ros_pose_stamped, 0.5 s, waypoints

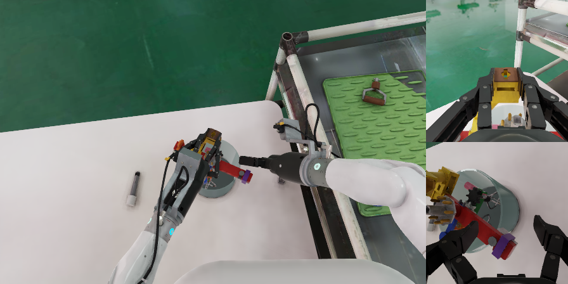R 560 -105 166, 39 46 -80, 11 -88 -46, 70. L 602 2 236, 90 -40 -20, -41 -91 0, 28. Camera 235 -3 1037, 40 1 -92, 2 -100 0
right_pose: {position: {x: 0.5600, y: -0.1050, z: 0.1660}, orientation: {x: -0.948, y: -0.004, z: -0.207, w: 0.243}}
right_gripper: {position: 0.0699}
left_pose: {position: {x: 0.6018, y: 0.0018, z: 0.2359}, orientation: {x: 0.758, y: -0.162, z: 0.618, w: 0.129}}
left_gripper: {position: 0.0279}

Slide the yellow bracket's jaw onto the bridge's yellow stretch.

right_pose: {position: {x: 0.5599, y: -0.1048, z: 0.1662}, orientation: {x: -0.948, y: -0.005, z: -0.207, w: 0.242}}
right_gripper: {position: 0.0698}
left_pose: {position: {x: 0.5962, y: 0.0044, z: 0.2357}, orientation: {x: 0.759, y: -0.163, z: 0.618, w: 0.129}}
left_gripper: {position: 0.0000}
